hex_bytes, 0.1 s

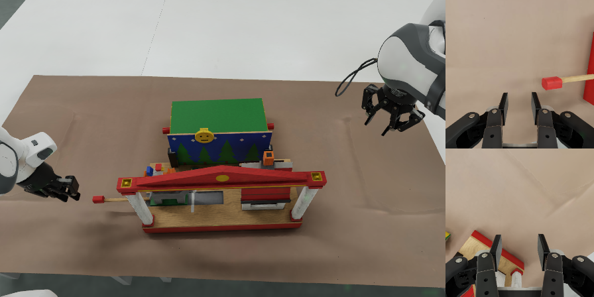R 395 563 464, 0 100 0, 67 0 -74, 45. L -423 728 345, 21 98 3, 98 -21 0, 35. Camera 827, 0 82 57, 100 0 0

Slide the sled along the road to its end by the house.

8008008008008008007C780380482A7FB80B7F79C0
